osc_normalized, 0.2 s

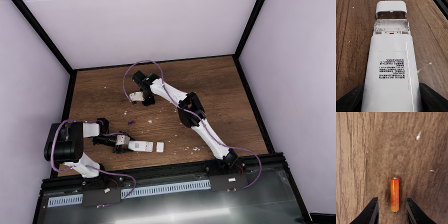R 414 69 37, 14 22 -96, 97 16 18, 29. L 166 160 15, -13 -82 -56, -99 17 -1, 53. Camera -145 -25 921, 48 -3 -88, -11 -99 -2

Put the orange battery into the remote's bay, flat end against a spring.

[0.008, 0.009, -0.036, -0.002, -0.004, 0.000, 0.51, 0.000, 0.000, 0.000, 0.000, 0.000, 0.008, 0.76]
